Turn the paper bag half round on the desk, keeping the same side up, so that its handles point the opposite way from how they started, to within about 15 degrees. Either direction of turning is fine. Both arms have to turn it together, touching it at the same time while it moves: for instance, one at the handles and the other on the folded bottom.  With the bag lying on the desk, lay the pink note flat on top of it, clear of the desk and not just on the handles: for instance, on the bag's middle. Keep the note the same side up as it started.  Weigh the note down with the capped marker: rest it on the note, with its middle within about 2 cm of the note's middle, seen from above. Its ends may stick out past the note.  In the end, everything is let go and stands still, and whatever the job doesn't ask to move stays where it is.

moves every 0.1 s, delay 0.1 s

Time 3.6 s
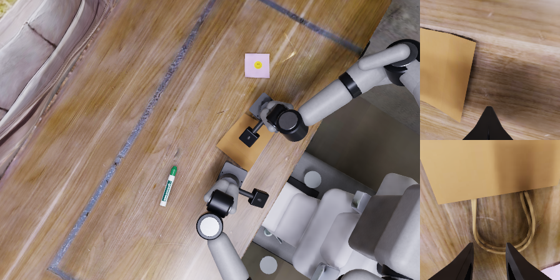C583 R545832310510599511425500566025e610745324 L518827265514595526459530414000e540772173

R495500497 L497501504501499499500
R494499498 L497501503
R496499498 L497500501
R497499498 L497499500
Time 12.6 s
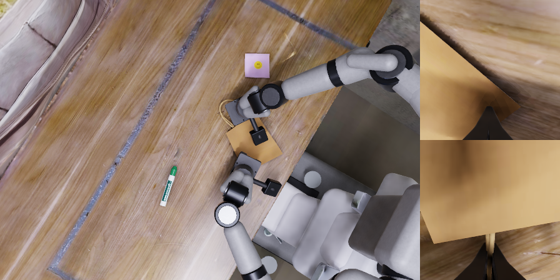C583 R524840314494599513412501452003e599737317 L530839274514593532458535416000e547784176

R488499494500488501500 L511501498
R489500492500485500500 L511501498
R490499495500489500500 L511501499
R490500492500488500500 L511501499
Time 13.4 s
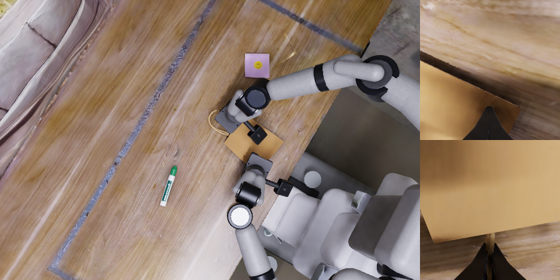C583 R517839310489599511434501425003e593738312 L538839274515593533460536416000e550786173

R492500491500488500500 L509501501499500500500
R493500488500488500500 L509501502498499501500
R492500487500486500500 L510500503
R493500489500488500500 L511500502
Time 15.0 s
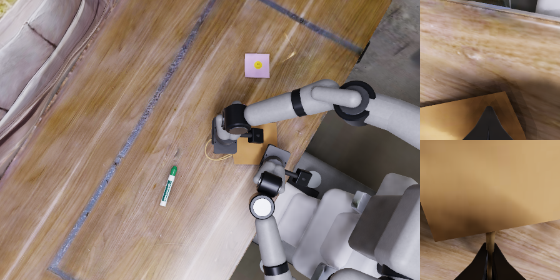C583 R509839291485599499505500400003e581740299 L550840280513595529464532413000e554791177

R501499486500487500500 L506499507498498500500e495497505
R501499484500485500500 L506500507e494496506
R501499486500486500500 L503499507499499501500
R502499485500487500500 L499499507499498502500
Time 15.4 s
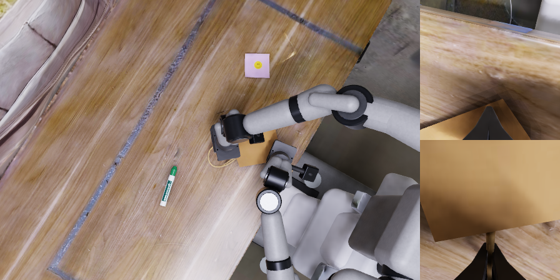C583 R510839286485599497521500402003e580740297 L554840282513595528465531412000e554791179

R503499485501486500500 L502499508498498501500
R502499486501486500500e500502501 L504500508
R502498485500486501500e501502502 L502500508498498500500e493494508
R505500485499486500500 L501500508498498501500e491492508
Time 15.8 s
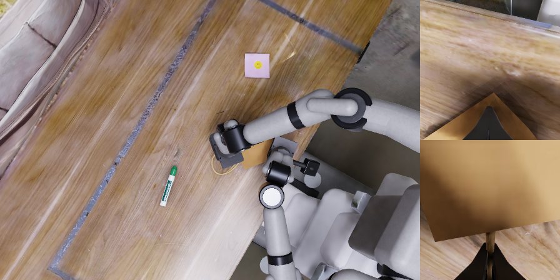C583 R511838281486599496540501408003e579739296 L554840285511596526467529410000e554792182

R507502489499488500500 L500499507
R505500490500488501500 L500498508499498501500
R505498487500487501500 L501500508499497501500
R505499490501487500500 L502500508498498500500e494495508
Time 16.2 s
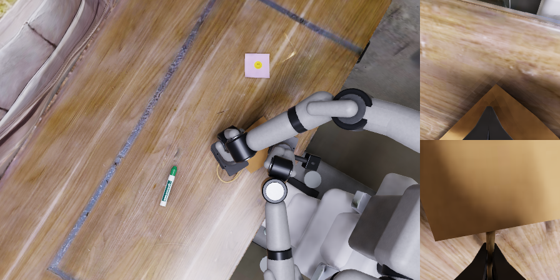C583 R514838275488599491557500418003e579739296 L555840288509596525469527409000e552790185

R502499493500491501500 L500500504e491491506
R502500492500492501500 L498499504
R504501493500492501500 L499499505500498501500
R505502492500491500500 L501500506
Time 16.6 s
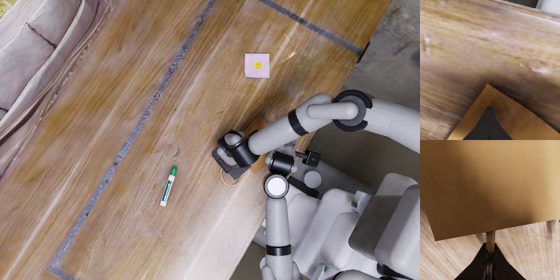C583 R516839273489599490566500425003e579738295 L554840289508597523470524408000e550788187

R503501494500493500500e498494493 L502499505e493493505
R502503496500495501500e497494492 L500500503499499500500e491491505
R500502496500496501500 L498499503
R500503497500497501500 L497499503
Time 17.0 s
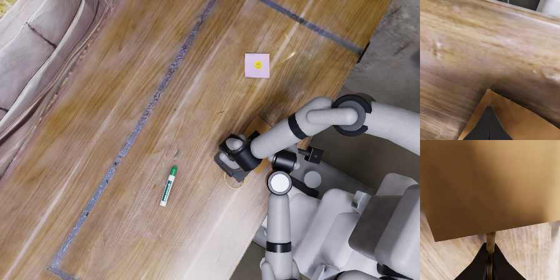C583 R517840271490599490572500430003e578736293 L556840291507597523471524407000e549787188

R500503498 L499500502
R500504500500499500523 L500499502
R500504500500499500523 Le492491502
R500502500500499501514e498497495 L499497500e491489501
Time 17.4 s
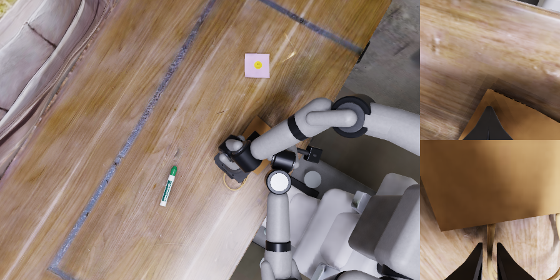C583 R517840270490599489573500431017e578736293 L555840291507597523471524407000e549787189

R500499499e499495496 L499494501
R498491500 L499491499
R496485499 L500486500
R498490499 L500489500
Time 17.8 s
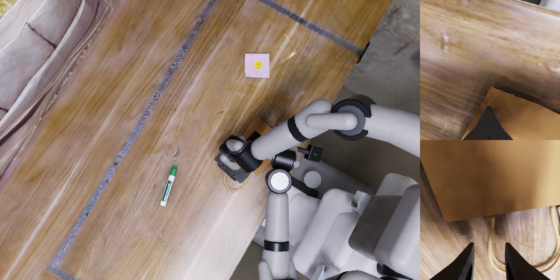C583 R517838269490599489574500433024e578734292 L556837292508597523471525408000e546784189

R500496502 L498496499e493490501
R501500503 L498500498e494491500
hold
hold
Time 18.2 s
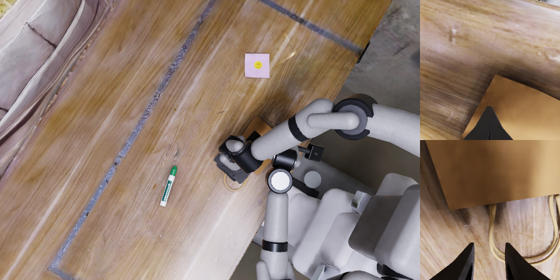C583 R517837270489599489574501433024e578733292 L555835292507597523471524408000e545782189

hold
hold
hold
hold
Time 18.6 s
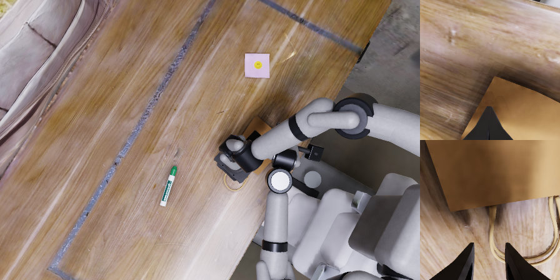C583 R517837270490599489574500433024e578733292 L555835292507597523471524407000e545782189

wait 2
R498499506500502500500 L498499495
R496498511500504499500 L496498490499499500500
R495498515501505499500 L494497487
R495499517501505499500 L495494489
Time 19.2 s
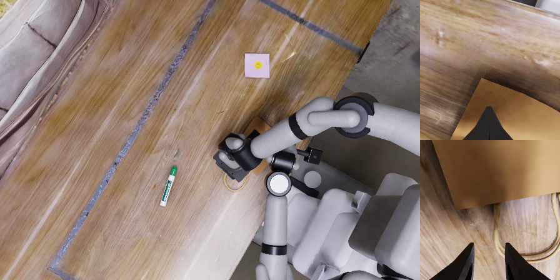C583 R516836272489599490571500429024e579733293 L554836288508597522472523407000e544780186

R497500517501506499500 L493495489499500501500e493487491
R497500518500508499500 L491495490499499501500e492486492
R497500519500508499500 L490496490499498502500
R497500518501508499500 L493497489
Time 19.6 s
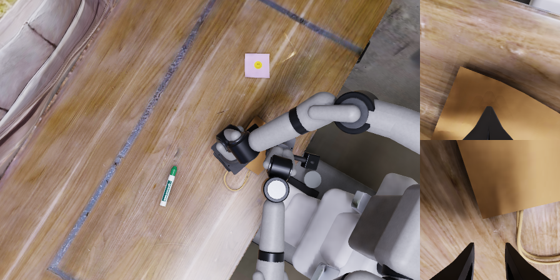C583 R514835277489599491565501424024e579734295 L551835284506598520473521406000e542777183

R498500514500507499500 L495497491500499500500
R498500513500509500500 L493497492500498500500
R499500515500511499500 L491496492500497500500
R499500518501512499500 L489495491500496501500
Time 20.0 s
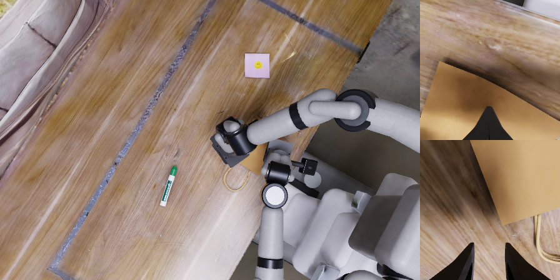C583 R514835282489599493556500417024e579735296 L549835280506598519475520405000e541775180

R499501516501510500500 L491496493500496501500
R499501514500511500500 L491497494500496500514e496490494
R500501516500514499500 L489496493500495500506e496489494
R501500517501514499500 L487496492499495502500
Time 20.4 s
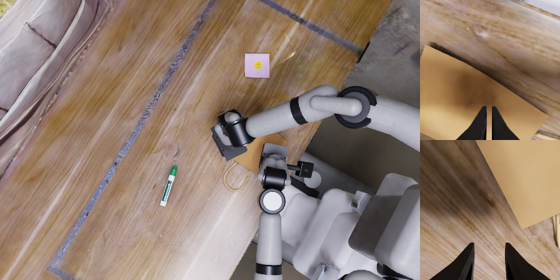C583 R513834288489599495540500408024e580735297 L545834276505598519482519403008e541772176

R502500517501515499508 L488497493499495501500
R502501517500516499508 L488496494499494500505
R502501515500513499500e505505510 L489496495499495501506
R503501516501514499506e506505511 L489497495499495501507
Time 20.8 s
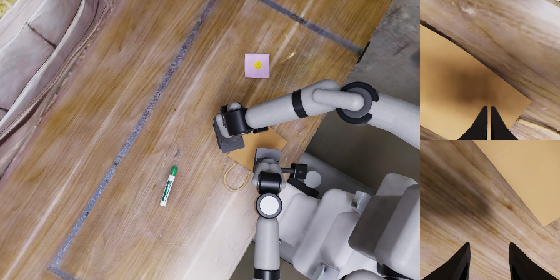C583 R513834293489599498523500403031e581735299 L541833274503598518489518402003e540770174

R505502515500516499505 L489497494499494500505
R505503509499512499500 L489497495499494500500
R503502510500512499506 L489497495499494501500
R503501511500516499506 L489497495499494501500
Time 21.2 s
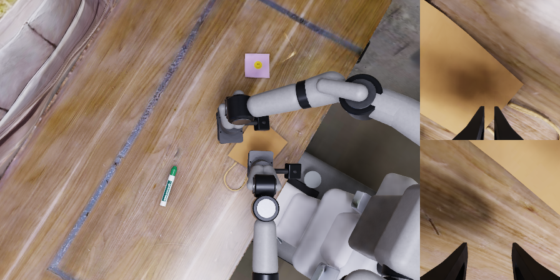C583 R514834299489599500504501400036e583736303 L537833272501599517497517402007e540769173

R503501510500513500500 L490498496499495500500
R504501514501513500505 L490498496499495500507e497494500
R504501513500517499505 L489499496498493500507e497494500
R502500508500512500500 L490498497499495501505
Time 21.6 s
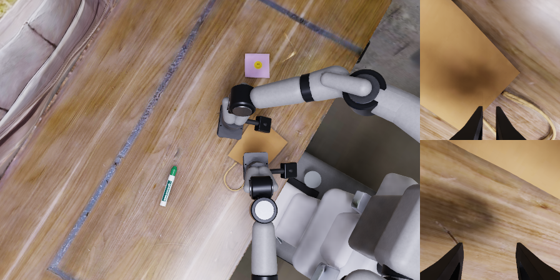C583 R515834302491600502484501401043e585736305 L533832271500599516505516401012e540768172

R501500510500512500505 L490498498499495500505
R504500512500517500505 L487499496499493500500
R503500509500512500500 L489498498499494500500
R505501511501512499505 L489499497499494500500
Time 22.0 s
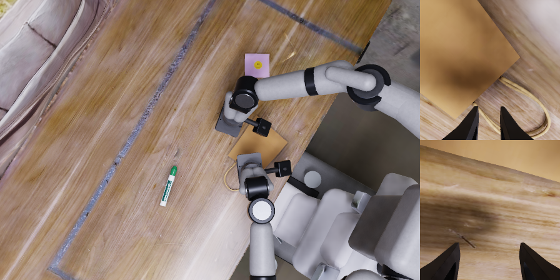C583 R516834305491600502464499407048e587736308 L529832270499599515513515402017e539767172

R505501512501517499505 L488499497498493500500
R504501509500512500500 L489498498499494500500
R505501511501512500505 L491499498499494500507
R504500511501517500505 L488499498499493500507e497495502
